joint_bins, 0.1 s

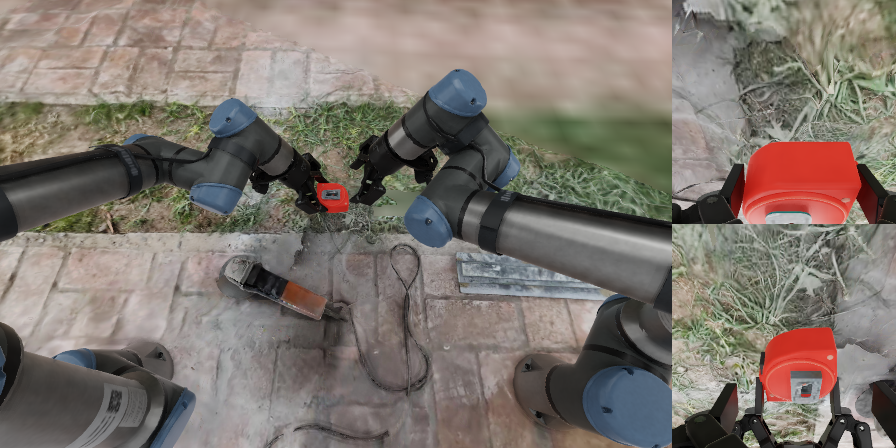R joints -39 -103 -108 -34 108 144, 430 -16 176, 0 50 -87, -100 0 0, 88. L joints -109 -103 -116 -41 62 -113, 430 54 115, 0 -50 -87, 100 1 -1, 74. Camera 72 11 744, 41 2 -91, 3 -100 -1

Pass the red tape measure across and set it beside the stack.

128 127 128 129 128 128 255 128 128 128 128 128 128 98
